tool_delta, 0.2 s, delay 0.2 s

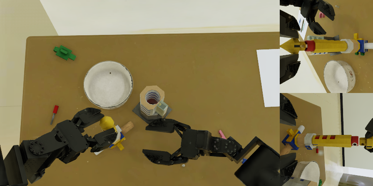R 17 1039 145, -95 26 14, 14 -1 99, 59. L -88 884 163, 57 70 43, -60 0 80, 34. Camera 1156, 0 96 27, 100 0 0

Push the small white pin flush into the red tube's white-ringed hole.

R500500500500500500501 L502500500500500500466
